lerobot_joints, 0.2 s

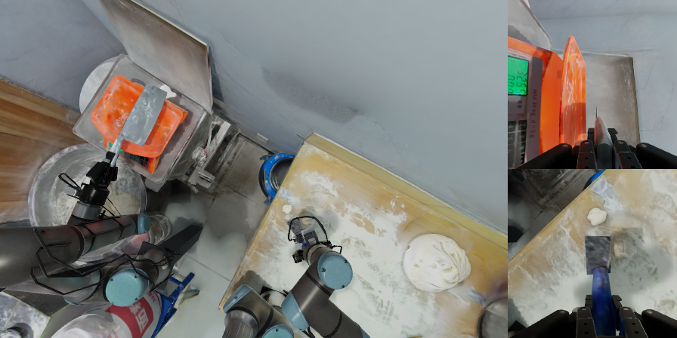R joints 69 -112 128 -103 -95 119, 323 -276 183, -7 -7 -99, 65 -76 1, 25. L joints 114 -61 152 -268 -115 93, 400 472 242, 100 -1 -4, 4 -4 100, 18. Camera 460 -9 1023, 8 1 -100, 34 -94 1
{"right_j1.pos": 69.2, "right_j2.pos": -112.3, "right_j3.pos": 128.2, "right_j4.pos": -103.3, "right_j5.pos": -95.3, "right_j6.pos": 119.0, "right_grip.pos": 29, "left_j1.pos": 114.0, "left_j2.pos": -61.5, "left_j3.pos": 152.0, "left_j4.pos": -268.0, "left_j5.pos": -114.5, "left_j6.pos": 93.2, "left_grip.pos": 21}

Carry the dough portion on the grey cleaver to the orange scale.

{"right_j1.pos": 69.2, "right_j2.pos": -112.3, "right_j3.pos": 128.2, "right_j4.pos": -103.3, "right_j5.pos": -95.3, "right_j6.pos": 119.0, "right_grip.pos": 0, "left_j1.pos": 114.0, "left_j2.pos": -66.0, "left_j3.pos": 152.2, "left_j4.pos": -263.8, "left_j5.pos": -114.5, "left_j6.pos": 93.2, "left_grip.pos": 0}
